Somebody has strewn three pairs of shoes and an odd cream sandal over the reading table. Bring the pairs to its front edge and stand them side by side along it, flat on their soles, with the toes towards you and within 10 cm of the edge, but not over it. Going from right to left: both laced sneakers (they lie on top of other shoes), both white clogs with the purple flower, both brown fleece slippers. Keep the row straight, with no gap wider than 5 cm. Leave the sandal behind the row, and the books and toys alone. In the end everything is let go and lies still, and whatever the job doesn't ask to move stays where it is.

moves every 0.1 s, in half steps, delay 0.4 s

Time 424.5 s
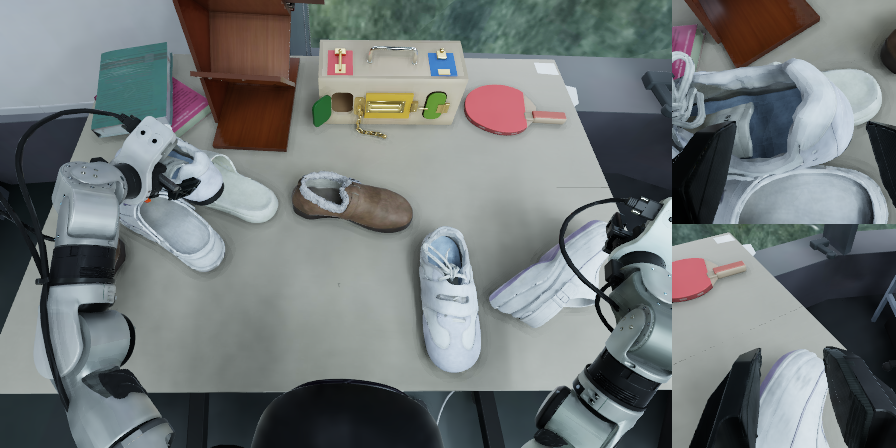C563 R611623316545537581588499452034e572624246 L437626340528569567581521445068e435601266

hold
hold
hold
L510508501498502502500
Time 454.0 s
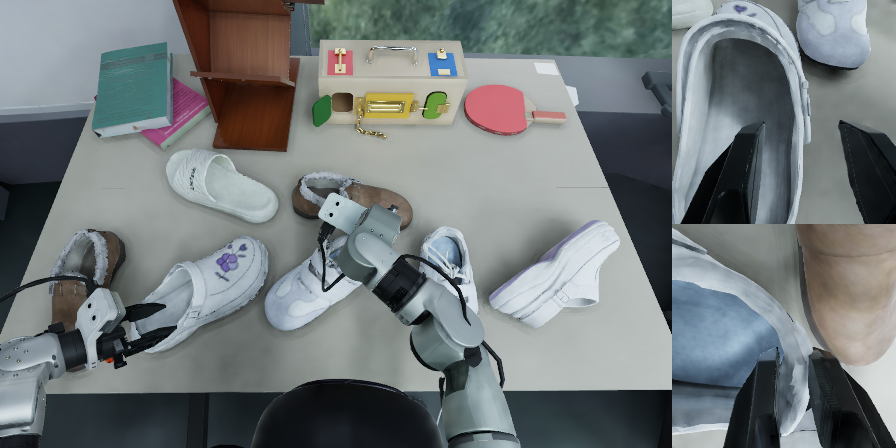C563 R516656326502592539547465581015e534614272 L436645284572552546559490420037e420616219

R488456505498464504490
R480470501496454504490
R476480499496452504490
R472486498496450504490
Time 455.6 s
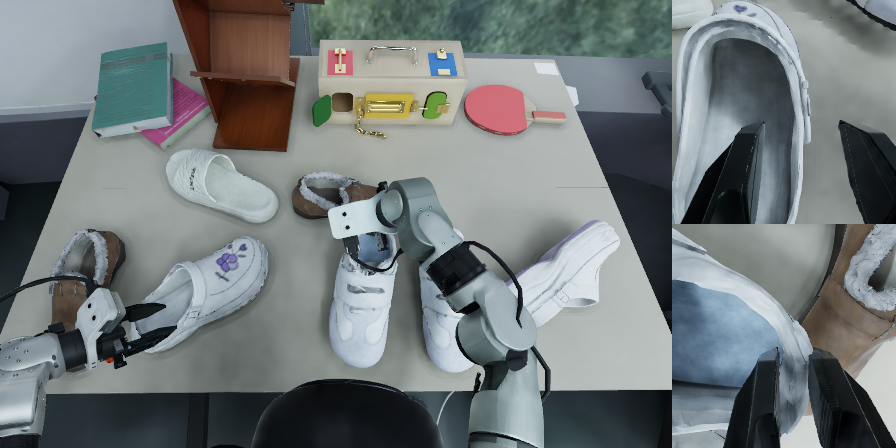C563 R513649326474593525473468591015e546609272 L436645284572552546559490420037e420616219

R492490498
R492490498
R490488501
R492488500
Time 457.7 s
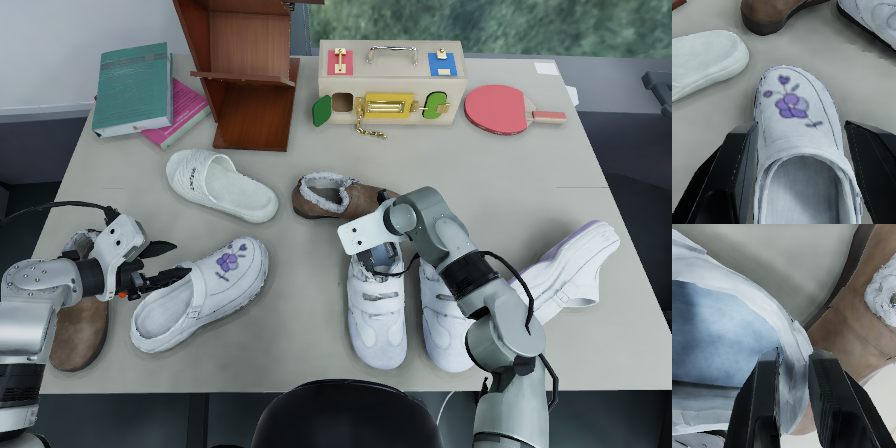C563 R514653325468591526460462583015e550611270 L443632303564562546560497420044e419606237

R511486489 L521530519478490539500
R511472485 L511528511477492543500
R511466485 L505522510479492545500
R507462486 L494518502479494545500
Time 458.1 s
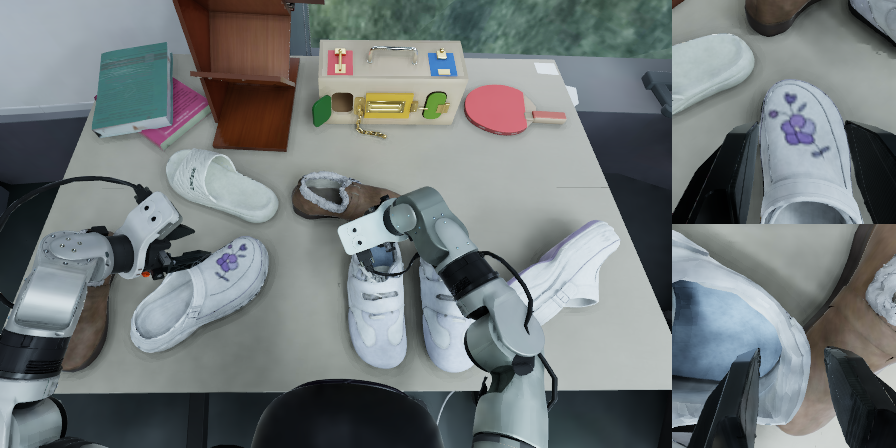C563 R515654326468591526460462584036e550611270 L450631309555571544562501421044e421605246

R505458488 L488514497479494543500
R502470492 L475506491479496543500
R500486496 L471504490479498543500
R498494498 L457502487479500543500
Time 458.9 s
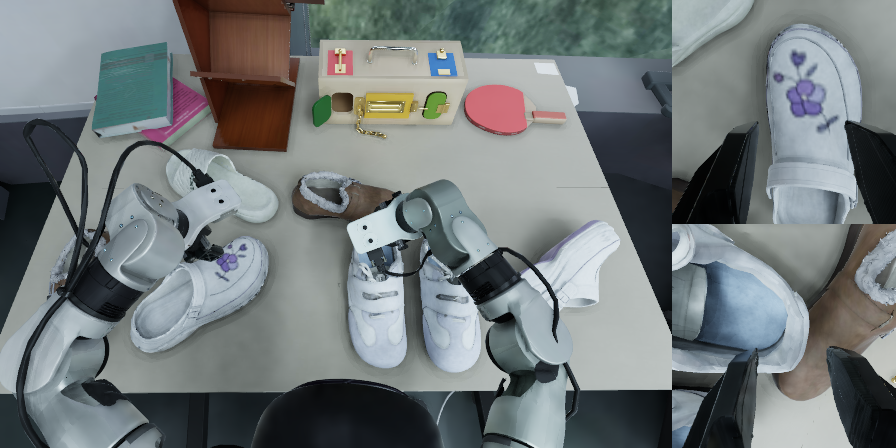C563 R518645322470592526460463584038e555608269 L452634310512597523560511421044e431596262

L459498492489504521500e508472498
L467506490489502513500
L471510492489502511500
L480500499494504508500
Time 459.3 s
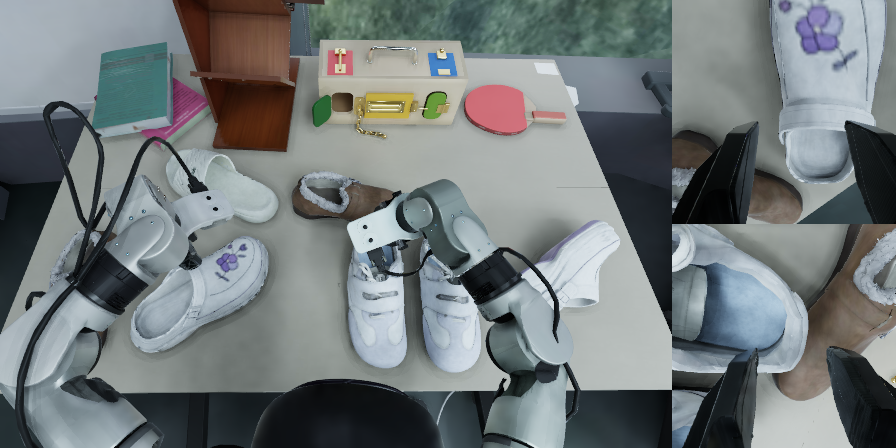C563 R518645322469592526460463584038e555608268 L443634306493599510555512417044e433592262

L484496501496504508500
Re502488500 L484494503498504508500
Re502488500 L484496503499502510500e510480501
R500506500 L482496503499502510500e510478501
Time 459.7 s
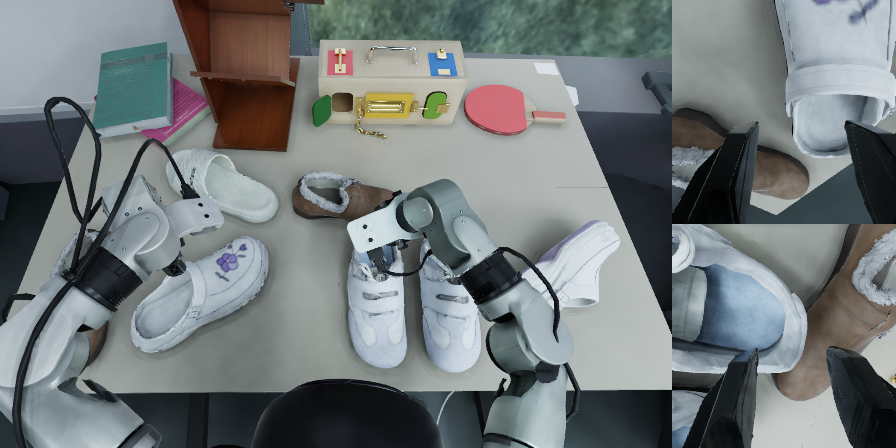C563 R518645322469592526460463584038e555608268 L437636303486599501553508416044e433589262

R500508498 L488498501496500506500
R502504500 L492498502
R502504500 L499492510
L501490510504502504500
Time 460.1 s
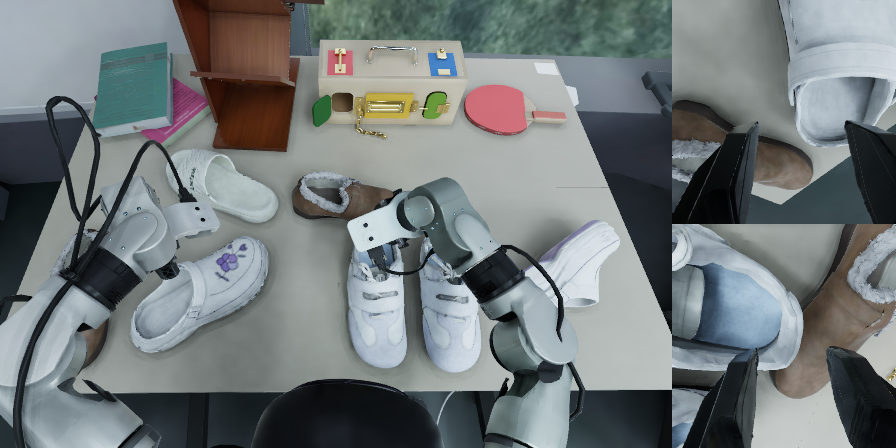C563 R518644322469591526460463584038e555606268 L435637302483599498551507414044e433589261

L501488510506502504500
L501488510506502504500
L500492508
L498494506
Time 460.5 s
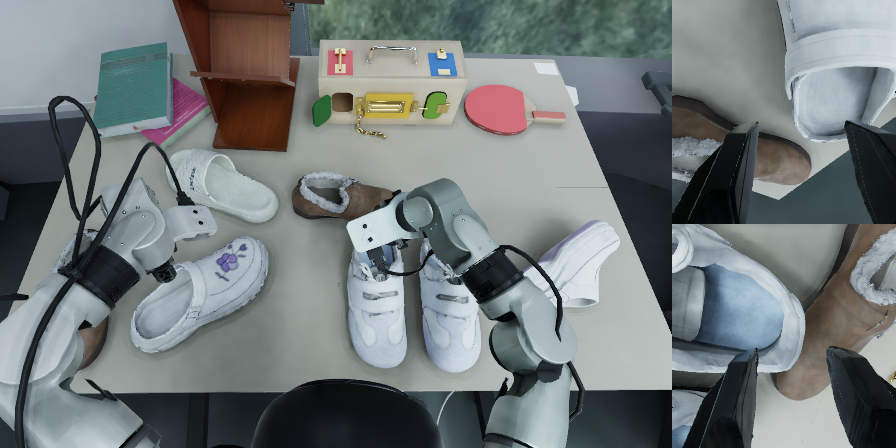C563 R518645322469591526460463584038e555606269 L433638301482598495551505414044e434587262

L498496504
L498496502
hold
hold
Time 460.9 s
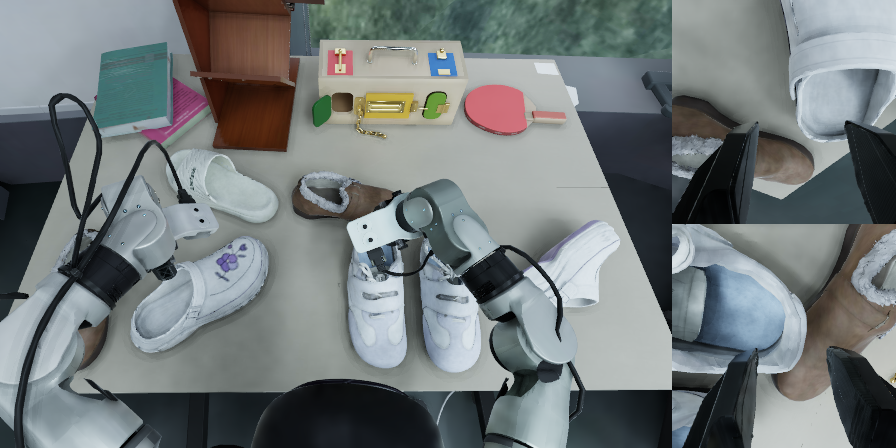C563 R518645322469592526460463584038e555606269 L434637302481598497550507414044e434587262

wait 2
L498520502
L498540506
L498556504
L500558504
L498558502
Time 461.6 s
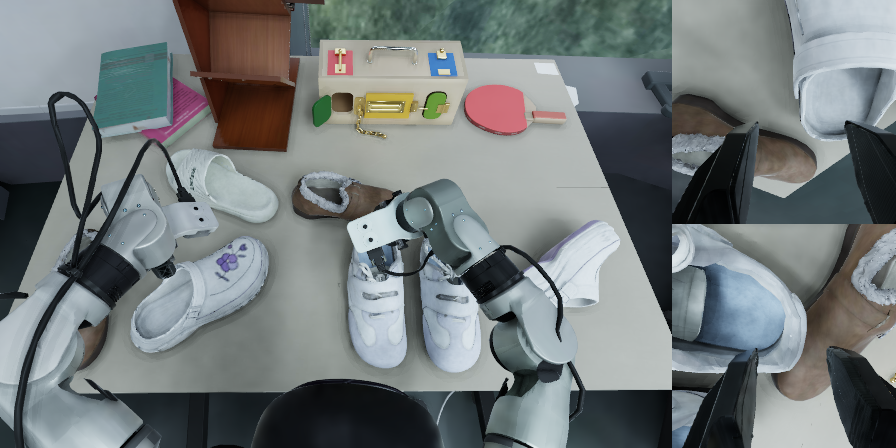C563 R518645322469592526460463584038e555606268 L433637303480598498550508414044e434587262

L498558502
L500544502
L502532502
L502520502
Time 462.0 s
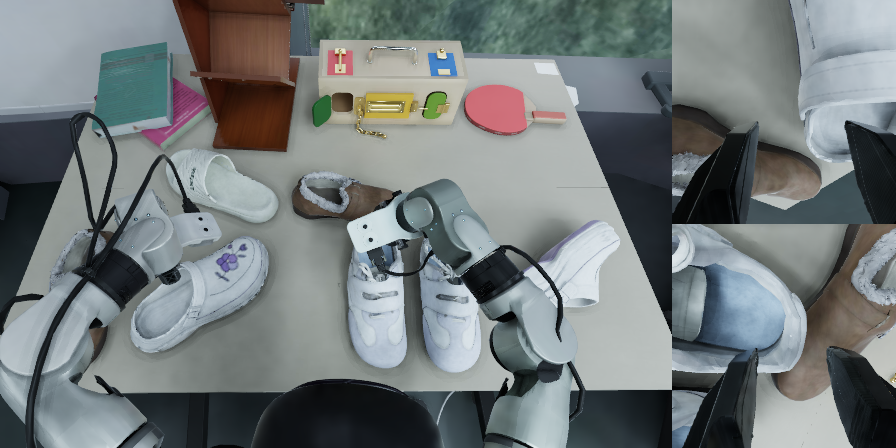C563 R518645322469592526460463584038e555606268 L432646303479598497550509414044e434591263

L502516500
L504510498500500498460
L504506498500500498460
L504504496498500496471
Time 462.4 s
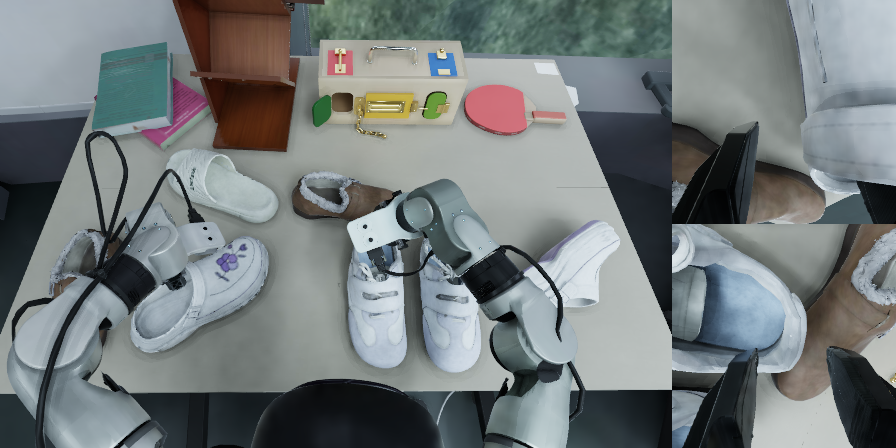C563 R518645322469592526460463584038e555606268 L431654303479598498550509414044e434595264

L504504496498500496487
L502504496498500498486
L502504496498498498486
L502486498498500498490
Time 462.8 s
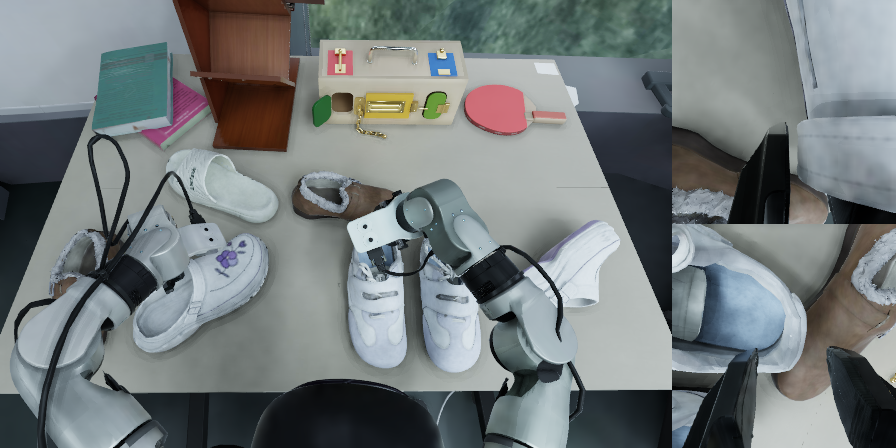C563 R518645322469592526460463584038e555606268 L431655304479598499549510414014e434596264

L504468500500502498490
L509456514504518498490
L512452527510532499490
L518466533510542497490
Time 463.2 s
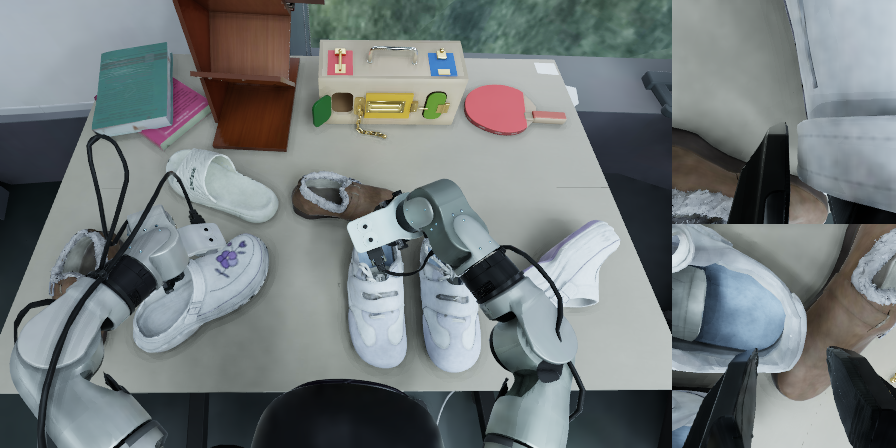C563 R518645322469592526460463584038e555606268 L431655304480598499550509414014e433595264

L522476533510546497490
L524484531510546499490
L522486531510546499490
L524488529508548500490
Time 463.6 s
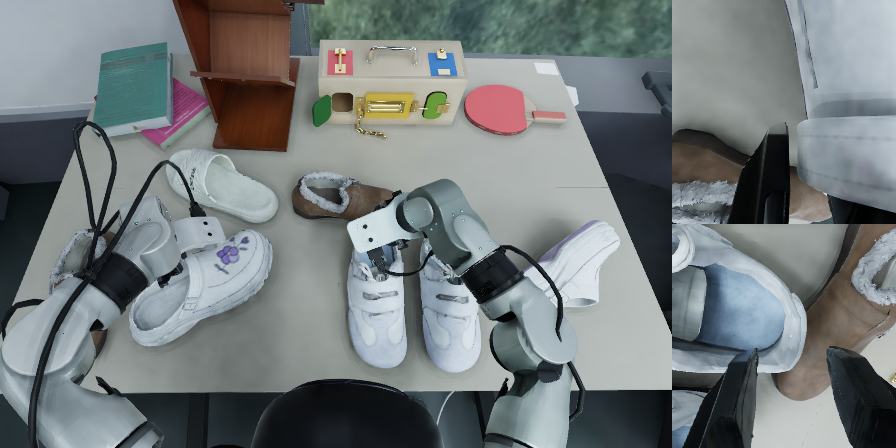C563 R518645322469592526460463584038e555606268 L433649305483598502540509409014e433593263

L526488529506548500490
L523490523506546500490
L523492519504546500490
L525494515504548500490
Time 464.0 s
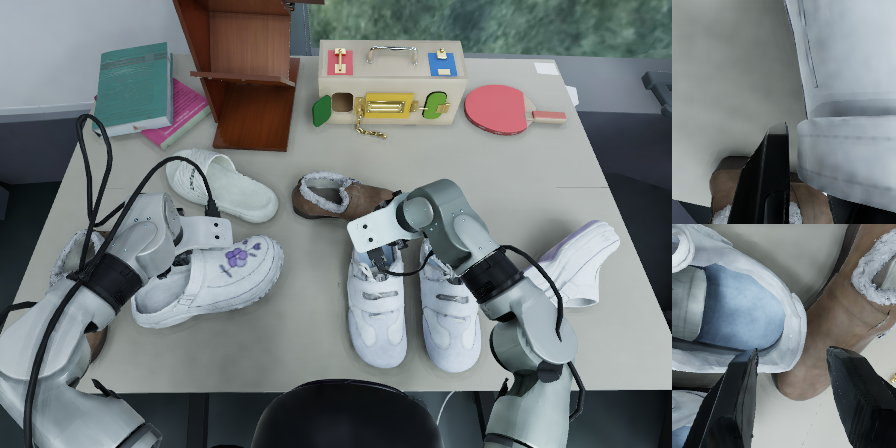C563 R518645322469592526460463584038e555606268 L437647309486599509514511402014e432592262

L523494513502548500490
L525494509502548500490
L524494507502546500490
L524494503502546500490
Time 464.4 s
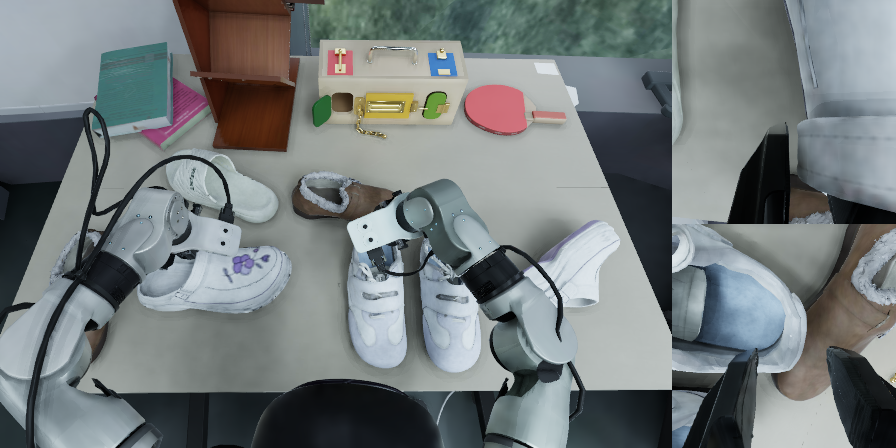C563 R518645322469592526460463584038e555606268 L441647312490599514487512402014e433592262

L522494501502548500490
L522492497502548500490
L522492495502548500490
L524490493502546500490
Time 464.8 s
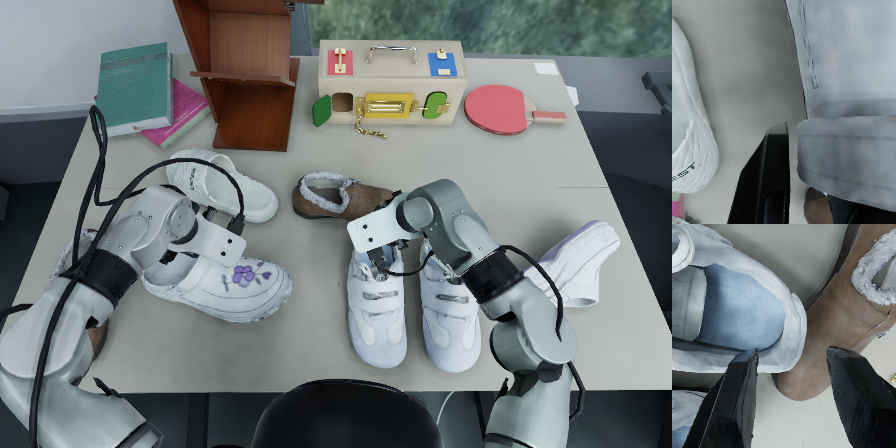C563 R518645322469592526460463584038e555606268 L444647313494599515460512409014e433593262

L522488493504546502490
L521486491504546502490
L519482489504548500490
L521482487504548500490e496504498
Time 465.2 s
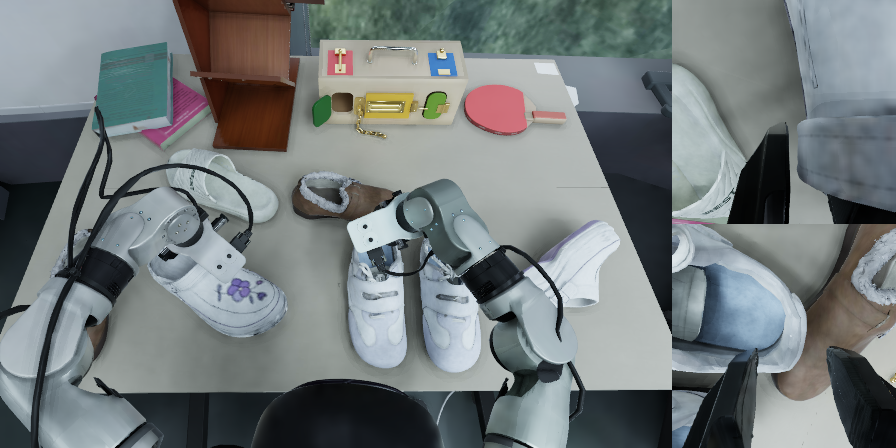C563 R518645322469592526460463584038e555606268 L447647311498599516436511424014e433593262

L519482487504546500490e496504498
L519482487504546500490
L519482485504548500490
L519486483504548500490
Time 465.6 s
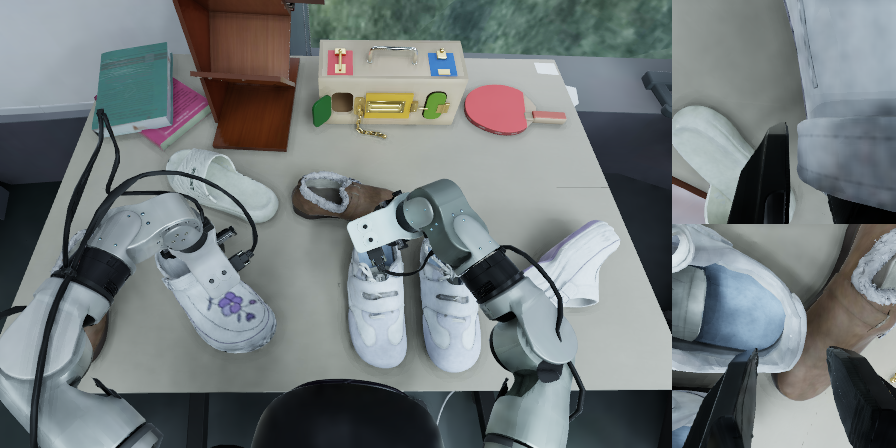C563 R518645322469592526460463584038e555606268 L450646309502599516417510445014e433592262

L521486483506548500490
L521490485506546500490
L525494486506546500490
L526500496504538500490
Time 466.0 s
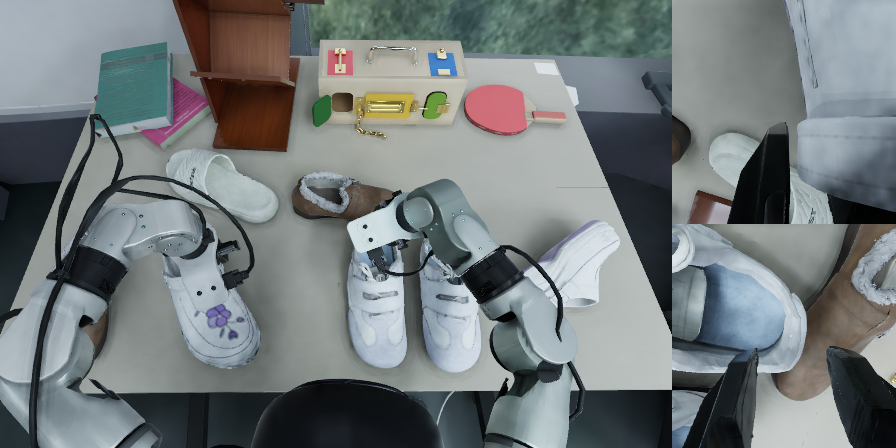C563 R518645322469592526460463584038e555606268 L453644305505599515405509470014e432593262

L524504501502528500490
L518506505502518500490
L514506507502512500490
L516506507502512500490
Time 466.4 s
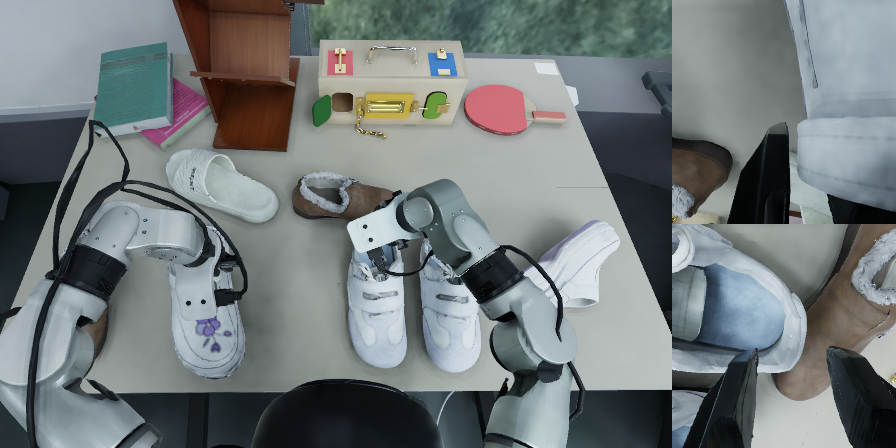C563 R518645322469592526460463584038e555606268 L456644303509598515400509497014e432593262

L516506507502512500490
L514504505504510498490
L510500503502506498490
L506498502
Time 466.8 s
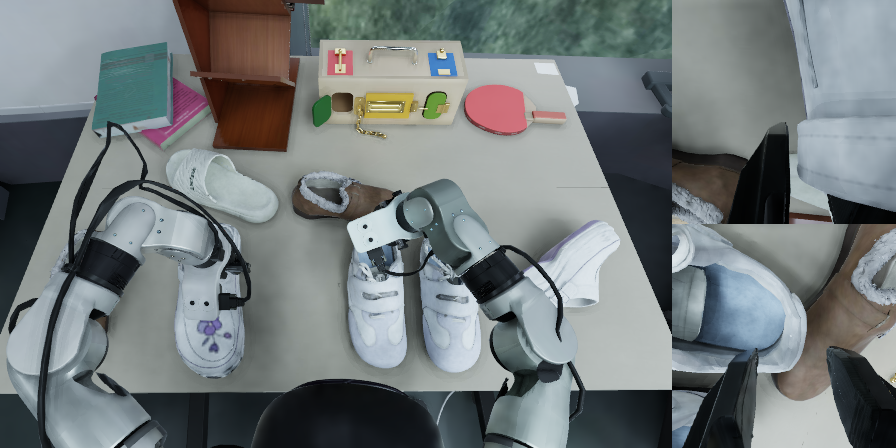C563 R518645322469592526460463584038e555606268 L459646303509599514401508509014e434594264

L506496502
L506496502
L506496502
L506496502
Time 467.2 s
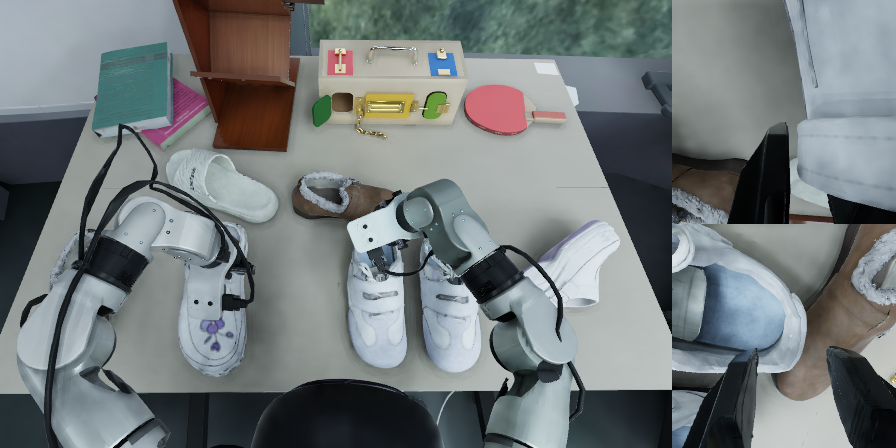C563 R518645322469592526460463584038e555606268 L460647304510598514401508514014e435595265

L506496502
L504496502
L504496502
L504496502
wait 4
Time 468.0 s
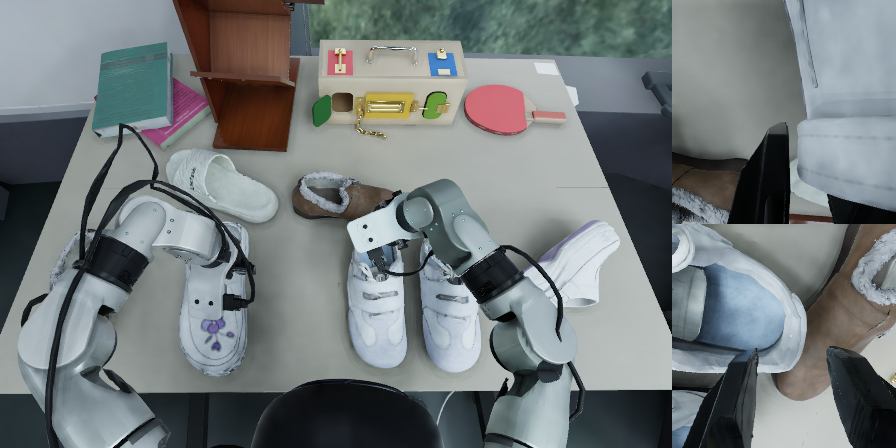C563 R518645322469592526460463584038e555606268 L461647304511598514401508514014e435595266

L504512506503502488490
L511522511505504476490
L503530510505504482490
L494530506504500494490
L496526502
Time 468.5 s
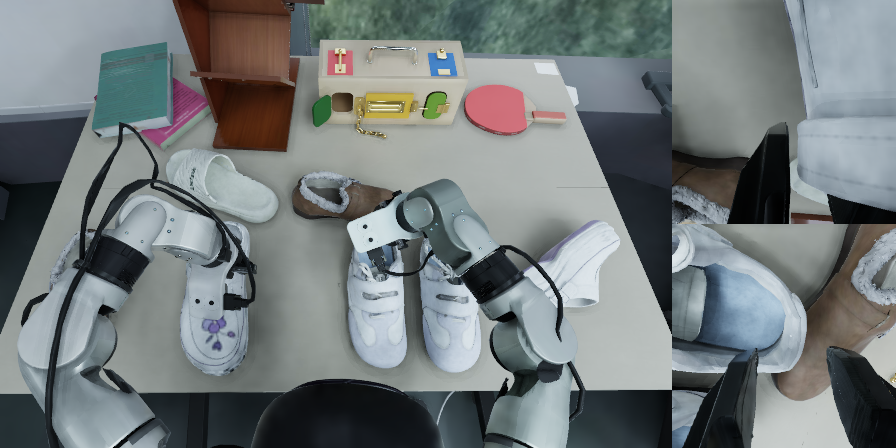C563 R518645322469592526460463584038e555606268 L461647304512598515402510515014e435595266

L498522502
L498514500
L498508500
L498506498500500502524
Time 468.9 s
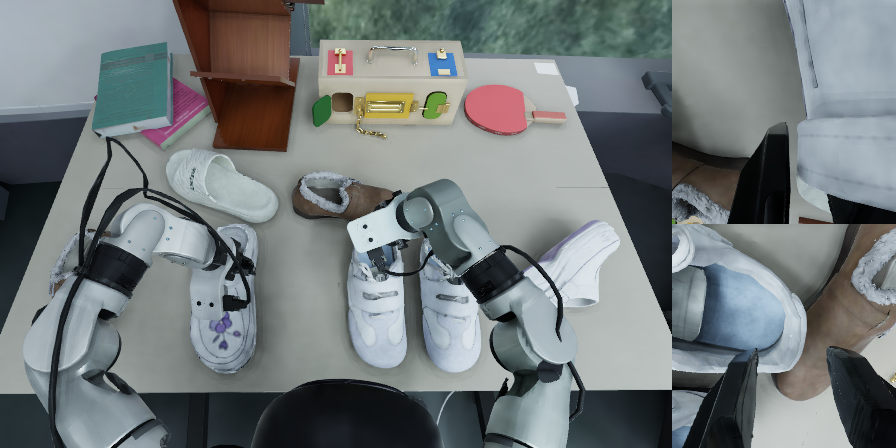C563 R518645322469592526460463584038e555606268 L462651305522596516403519516014e434599265

L496506498500500502524
L496504498500500502518
L496506496
L496506496
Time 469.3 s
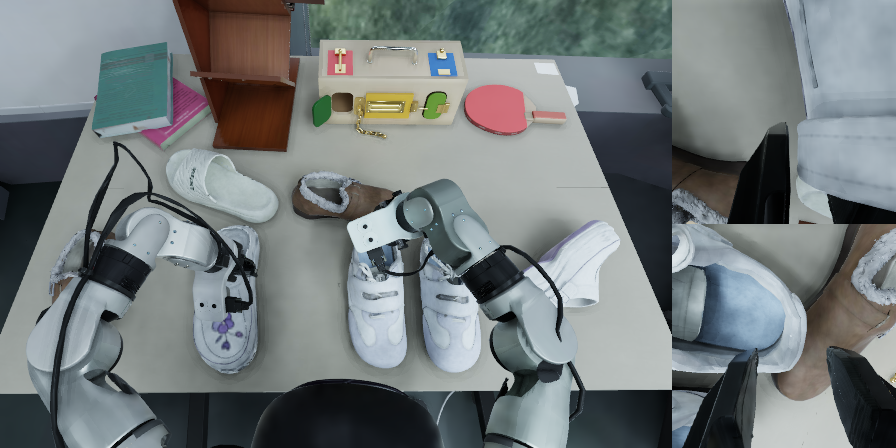C563 R518645322469592526460463584038e555606268 L462653305522596516403519516017e434600265

L496504498
L496502498
L496488498
L498474496
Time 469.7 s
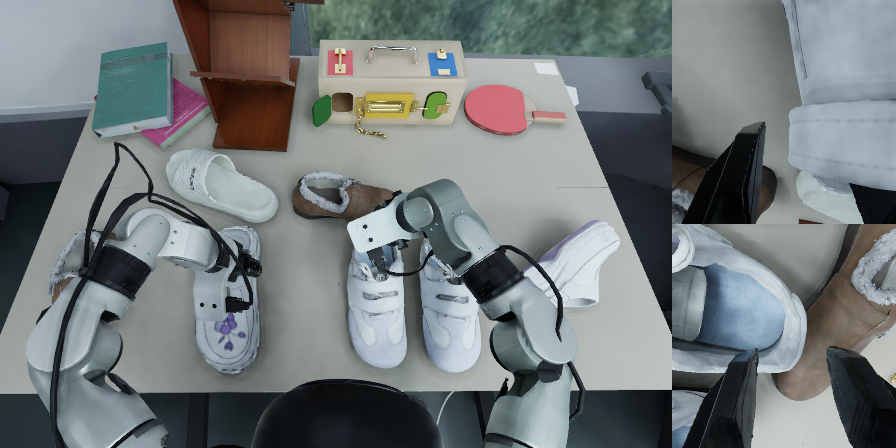C563 R518645322469592526460463584038e555606268 L462653305522596517403519516037e434600265

L500450494
L500438492
L497432490
L497432488
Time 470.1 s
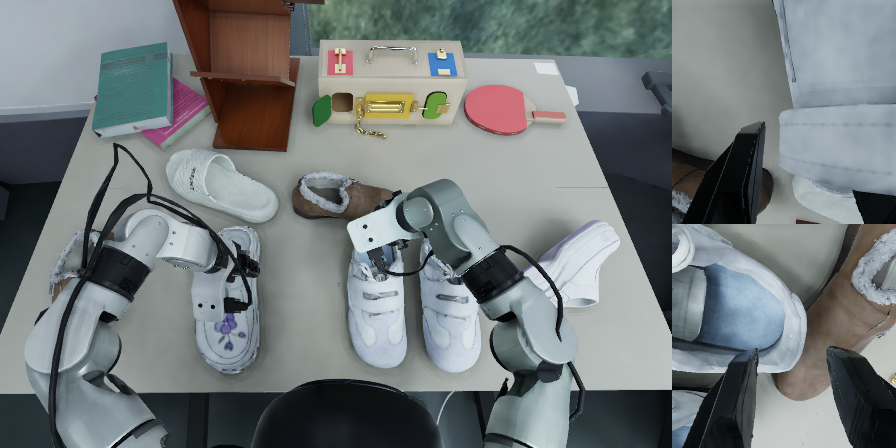C563 R518645322469592526460463584038e555606268 L461653305520596517403518516037e434599265

L499458490
L500484492
L500500496
hold
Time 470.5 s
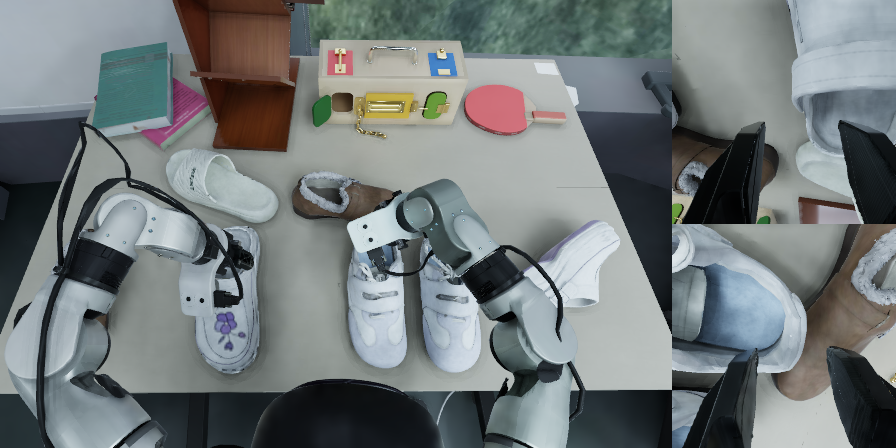C563 R518645322469592526460463584038e555606268 L461641305520596518403517516037e434594264

hold
hold
hold
R526490502508506500500 L519504513501490486507
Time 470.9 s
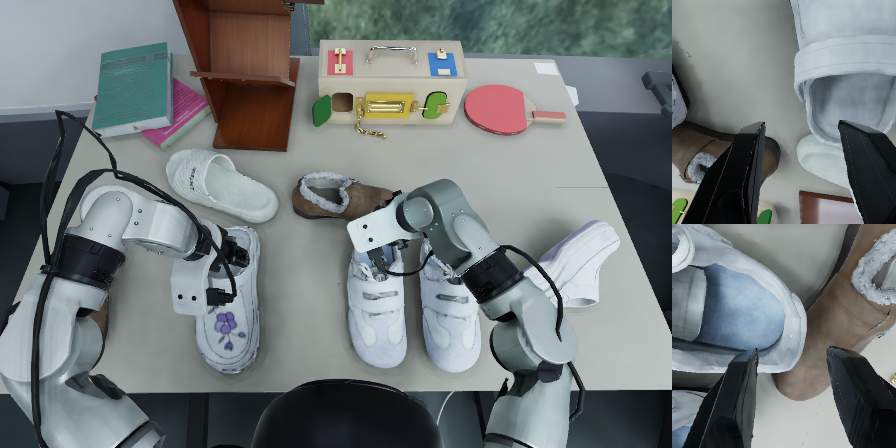C563 R518645322469592526460463584038e555606268 L460638304521596517403518516037e434592263

R552478505514514499500 L536510528502482474507
R566470504520520501500 L542512538504476468500
R564468502522520501500 L540508540506474468500
R548476501518516501500 L528504532505480476500
R548472499518516501500 L530502528505482476500
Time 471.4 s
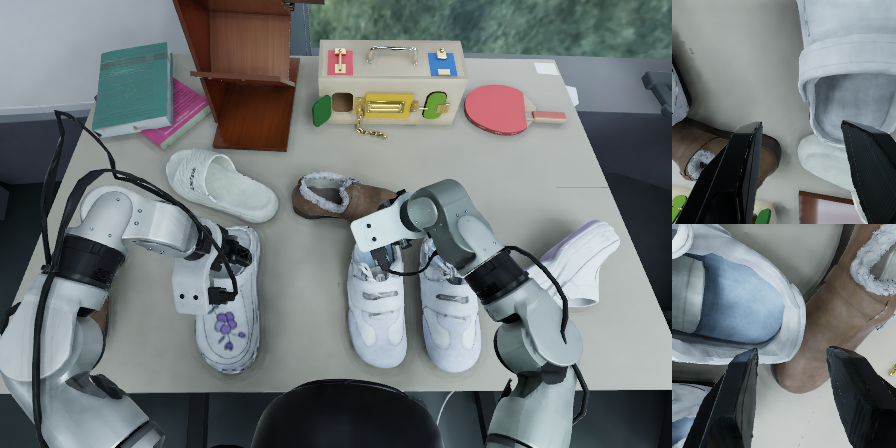C563 R521643323470591529463461584038e557606267 L462639304524596517403522513042e434592264

R556468499518518501500 L532502528502482474500
R560466496518520499500 L528504528503482476500
R556464495520520499500 L530500528502482474500
R560462492522522499500 L528500530502478472500
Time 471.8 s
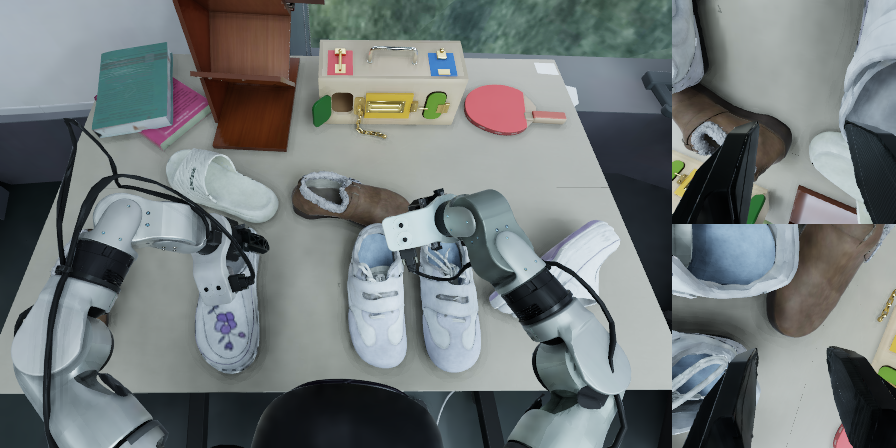C563 R533638323475587542473451583038e566604261 L467641310537590523407538500044e434596264

R558464493520520499500 L526498527502480474500
R555462489520520499500 L528496528500480474500
R559460486520522497500 L528494528500480474500
R555462485518520497500 L526494527500482474500
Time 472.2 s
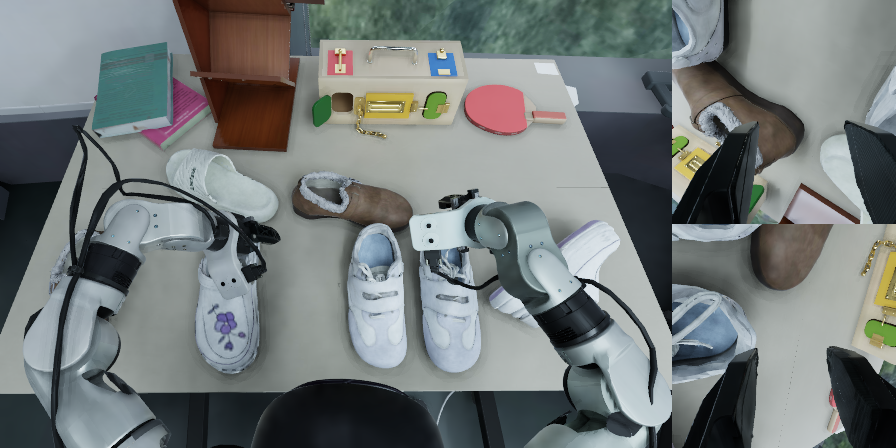C563 R544632322482582555482442580038e572602255 L472643314547584528414551490044e434599265

R530478492510512499500 L524494531500478472500
R510492497504504502500 L530492532500474466500
L530490536498472462500
L530486536498470462500
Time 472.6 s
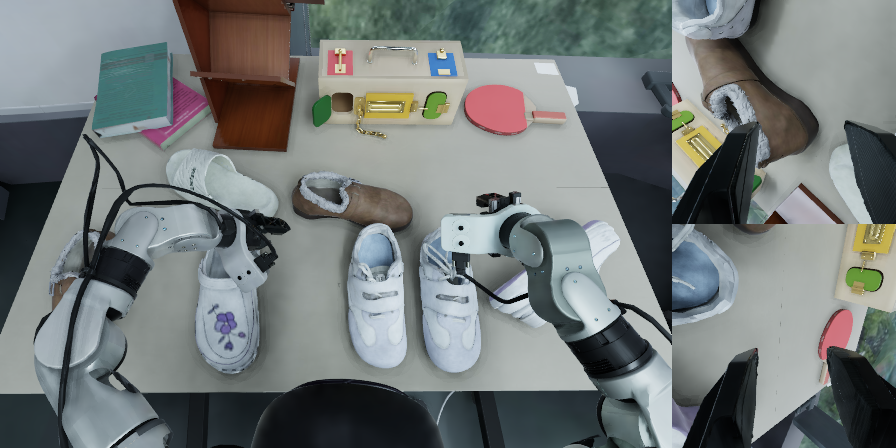C563 R556625320493574567490433574038e576600247 L476644318555577534425563480044e434602266

R504504500 L530484536498472462500
R504504500 L524482537496470462500
R504502500 L528480534496472462500
L524480535494470462500
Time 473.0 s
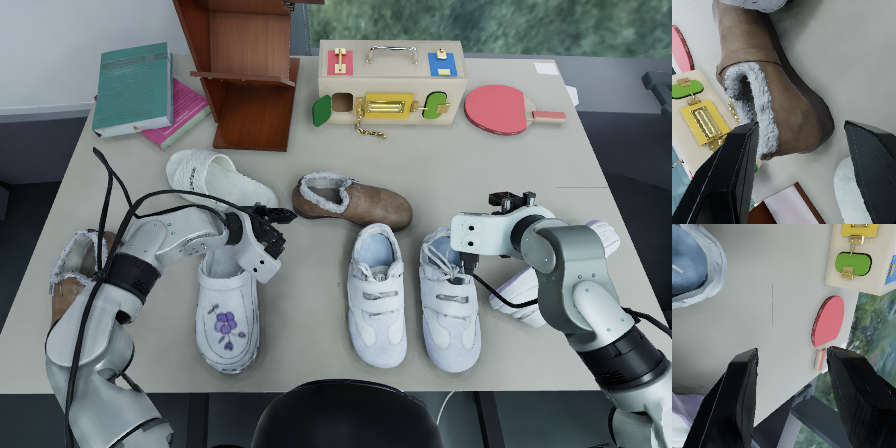C563 R558623320495572569493431572038e577599245 L480644323562566541442575468044e435605266

L522478535494470462500
L520478533494472462500
L518478533494472462500
L518478531492472462500
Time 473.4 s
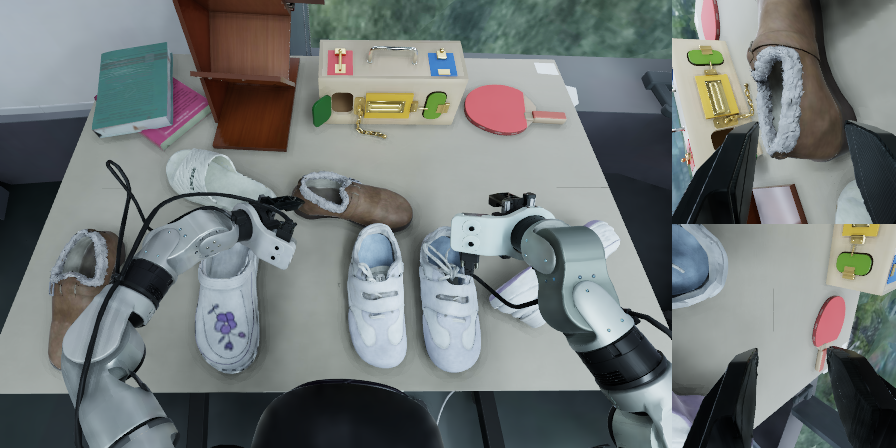C563 R558623320494572569493431572038e577599245 L485644329567554551465583456044e436609267

L516478529492472462500
L516480529490472463500
L514480529490472465500
L514482527490472465500
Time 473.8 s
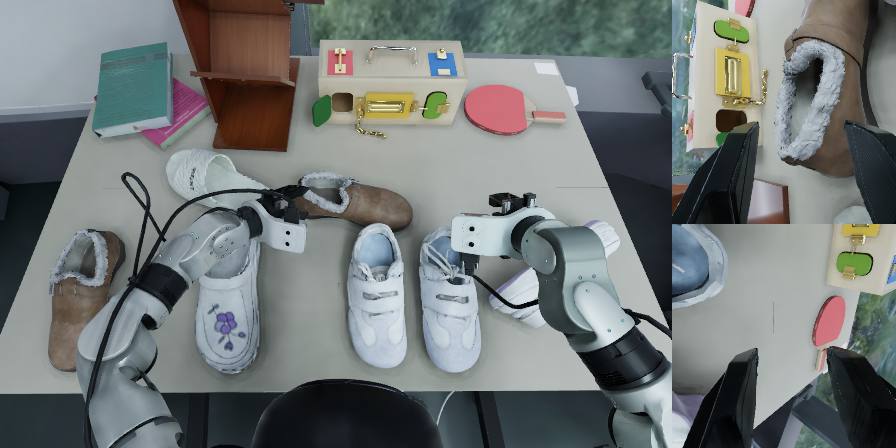C563 R558623320494572569493431572038e577599245 L488642335567543560492585448044e438613267

L512484525490472465500e516528501
L509486523490474467500e516528501
L505482518495480476500
L503480516497482478500
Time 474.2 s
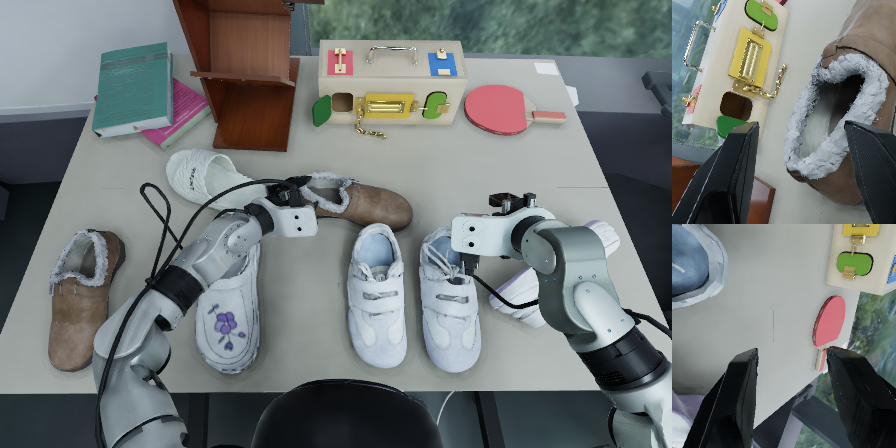C563 R558623320494572569493431572038e578599245 L491641339564533569519580443044e440616268

L507486514495482476500
L509490512493484476500
L507490514492482474500
L509490514490478473500
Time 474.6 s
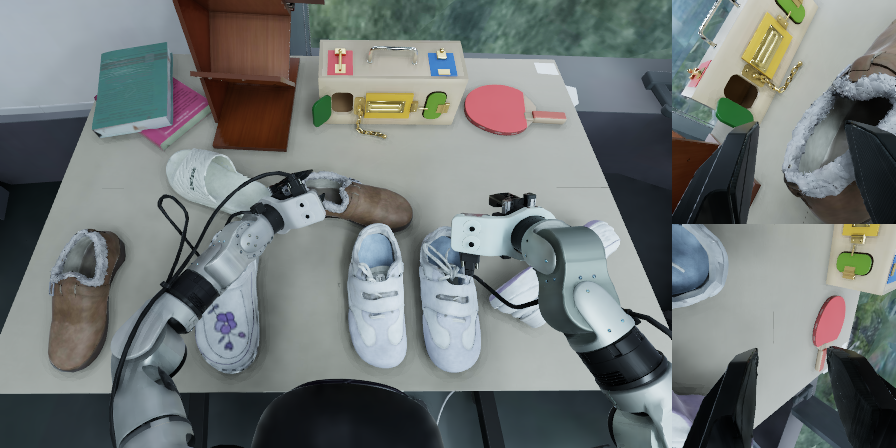C563 R558623320494572569493431572038e578599245 L492640343558528576541571443044e443620268

L507490512493484478500
L500490506497492490500
L502490502
L502492500
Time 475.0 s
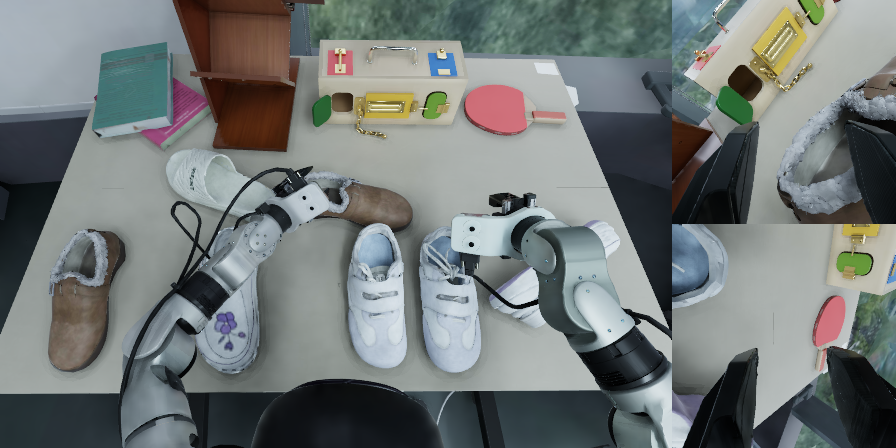C563 R558623320494572569493431572038e578599245 L494640345553524581557561445044e445622269

L504492500
L504492500
L504492498
L504494498
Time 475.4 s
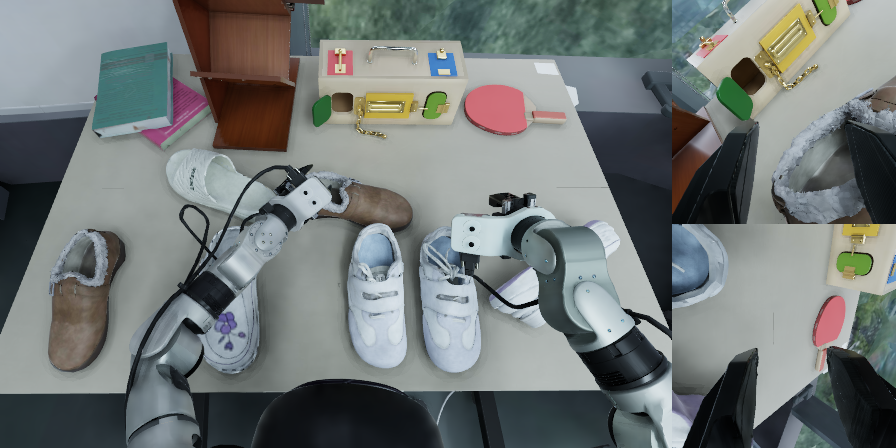C563 R558623320494572569493431572038e578599245 L494640346550524584564555447044e447623269

hold
hold
hold
L500500506495490488500
L503502510489480477500
